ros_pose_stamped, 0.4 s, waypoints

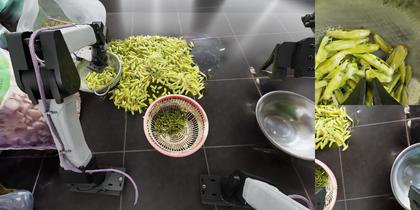R 272 -276 317, 48 1 -88, 0 -100 -1, 90. L 469 354 57, 8 47 -88, 98 -18 0, 7. Camera 48 -2 562, 43 6 -90, 7 -100 -4
right_pose: {position: {x: 0.2719, y: -0.2764, z: 0.3167}, orientation: {x: -0.969, y: 0.002, z: -0.245, w: 0.007}}
right_gripper: {position: 0.0896}
left_pose: {position: {x: 0.4690, y: 0.3536, z: 0.0575}, orientation: {x: -0.744, y: -0.622, z: -0.186, w: 0.158}}
left_gripper: {position: 0.0070}

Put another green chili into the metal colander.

right_pose: {position: {x: 0.2719, y: -0.2764, z: 0.3168}, orientation: {x: -0.969, y: 0.002, z: -0.245, w: 0.007}}
left_pose: {position: {x: 0.4684, y: 0.3524, z: 0.0577}, orientation: {x: -0.740, y: -0.626, z: -0.183, w: 0.163}}
left_gripper: {position: 0.0053}
